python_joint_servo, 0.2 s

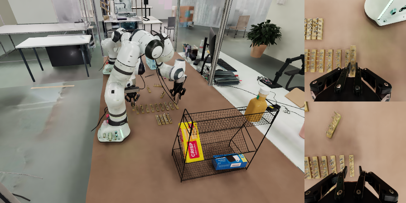R joints -4 24 30 -124 -21 147 -47, 507 -267 70, 2 1 -100, 100 -4 2, 46. L joints -64 57 -26 -73 30 136 -5, 119 -265 60, 2 -21 -98, -100 1 -2, 22. Camera 41 -1402 865, 17 81 -57, 98 -21 0
right.servo_j([-0.067, 0.427, 0.526, -2.170, -0.361, 2.561, -0.815])
right.gripper.move(0.046)
left.servo_j([-1.109, 0.998, -0.455, -1.281, 0.529, 2.374, -0.088])
left.gripper.move(0.022)

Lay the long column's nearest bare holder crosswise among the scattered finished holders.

right.servo_j([-0.092, 0.397, 0.548, -2.194, -0.335, 2.530, -0.853])
left.servo_j([-0.945, 0.780, -0.508, -1.642, 0.503, 2.455, -0.072])
left.gripper.move(0.000)
